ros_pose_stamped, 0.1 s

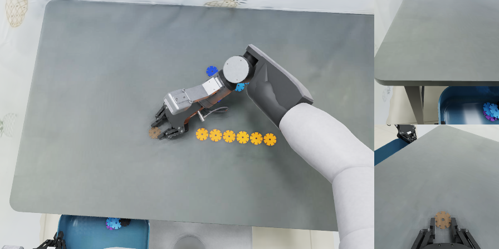R 348 89 13, -43 72 -54, 85 53 3, 26. L 71 340 -61, 74 -6 -67, -1 -100 7, 3. Camera 147 6 854, 25 2 -97, 4 -100 -1
right_pose: {position: {x: 0.3478, y: 0.0887, z: 0.0130}, orientation: {x: -0.421, y: -0.771, z: -0.244, w: 0.412}}
right_gripper: {position: 0.0259}
left_pose: {position: {x: 0.0711, y: 0.3396, z: -0.0606}, orientation: {x: 0.913, y: 0.009, z: 0.407, w: 0.037}}
left_gripper: {position: 0.0026}

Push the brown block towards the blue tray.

right_pose: {position: {x: 0.3197, y: 0.1130, z: 0.0123}, orientation: {x: -0.392, y: -0.785, z: -0.229, w: 0.422}}
left_pose: {position: {x: 0.0711, y: 0.3395, z: -0.0606}, orientation: {x: 0.913, y: 0.009, z: 0.407, w: 0.037}}
left_gripper: {position: 0.0000}
